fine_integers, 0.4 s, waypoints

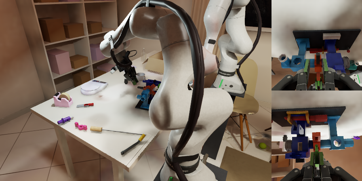R 293 36 143, 80 20 -57, -24 97 0, 8. L 468 84 148, -48 -12 -87, 25 -97 -1, 26. Camera -104 936 642, 49 -73 -48, -83 -55 -1
29289,3582,14261,-2636,21624,1421,765,46808,8406,14810,29579,3761,-7850,2564

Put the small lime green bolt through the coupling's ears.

29291,3585,14271,-2645,21632,1430,0,44746,7335,11261,29595,3568,-7756,2621
